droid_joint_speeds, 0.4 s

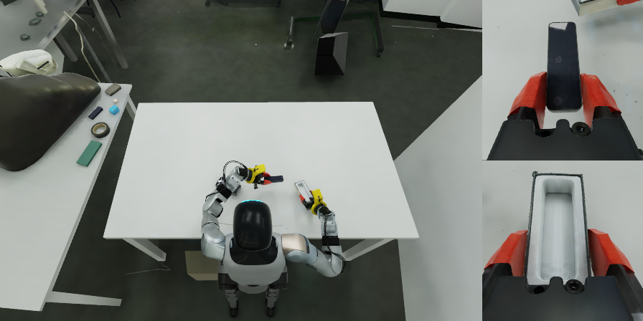R joints 13 -45 -22 -24 40 40 27, 269 -249 57, 80 31 -51, 37 -93 1, 47. L joints -64 19 -36 19 -18 39 -54, 332 -84 86, 10 -84 -54, -99 -11 -1, 27. Camera -195 36 1154, 51 1 -86, 0 -100 -1

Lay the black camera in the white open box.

[-0.04, -0.29, -0.19, -0.19, 0.26, 0.22, 0.23, 0.50, -0.21, 0.52, 0.15, -0.39, -0.20, 0.33, -0.47, 0.74]
